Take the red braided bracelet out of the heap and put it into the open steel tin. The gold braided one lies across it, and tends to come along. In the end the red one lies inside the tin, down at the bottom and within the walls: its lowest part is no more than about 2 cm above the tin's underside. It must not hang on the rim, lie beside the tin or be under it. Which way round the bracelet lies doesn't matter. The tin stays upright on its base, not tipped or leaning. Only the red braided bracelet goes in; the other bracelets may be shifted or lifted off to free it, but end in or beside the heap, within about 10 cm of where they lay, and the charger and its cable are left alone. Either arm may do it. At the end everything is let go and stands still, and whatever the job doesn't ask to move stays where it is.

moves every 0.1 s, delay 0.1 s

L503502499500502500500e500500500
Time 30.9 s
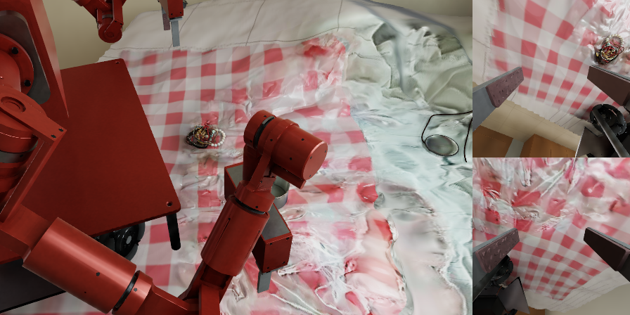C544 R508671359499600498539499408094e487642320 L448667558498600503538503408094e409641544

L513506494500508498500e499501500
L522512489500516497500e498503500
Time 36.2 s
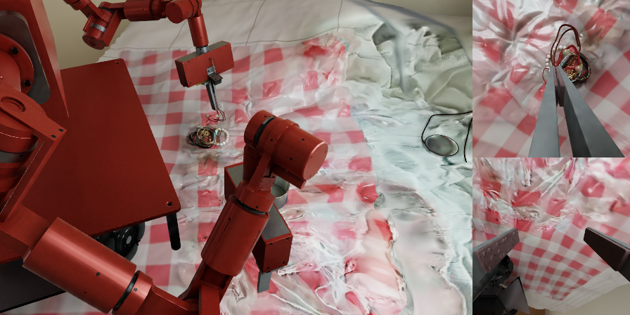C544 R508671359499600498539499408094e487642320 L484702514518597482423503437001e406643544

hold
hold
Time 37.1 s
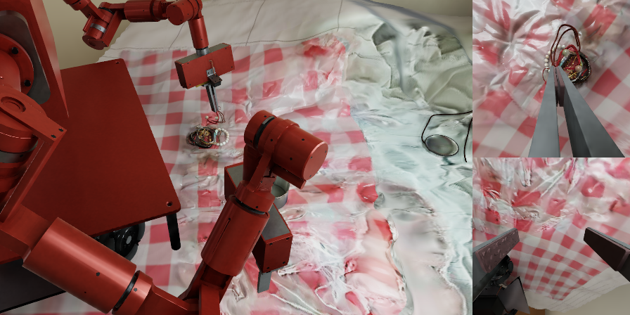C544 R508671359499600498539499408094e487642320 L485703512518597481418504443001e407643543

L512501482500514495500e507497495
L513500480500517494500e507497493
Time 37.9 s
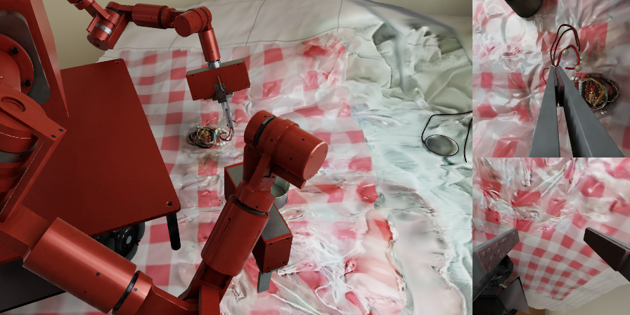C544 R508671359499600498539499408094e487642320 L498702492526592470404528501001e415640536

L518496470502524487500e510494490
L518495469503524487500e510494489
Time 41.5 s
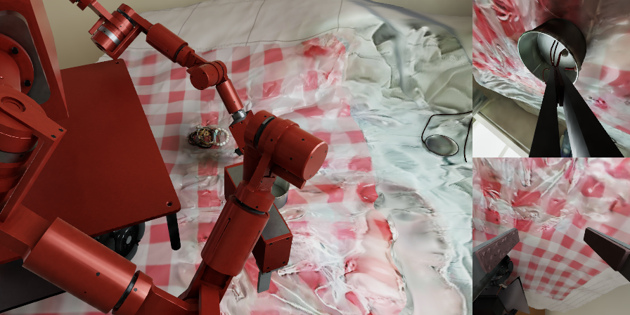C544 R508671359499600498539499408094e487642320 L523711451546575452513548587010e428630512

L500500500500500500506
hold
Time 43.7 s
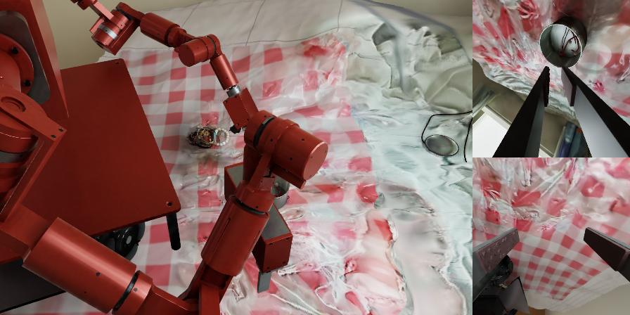C544 R508671359499600498539499408094e487642320 L520694453547574452513548587017e424634523

done
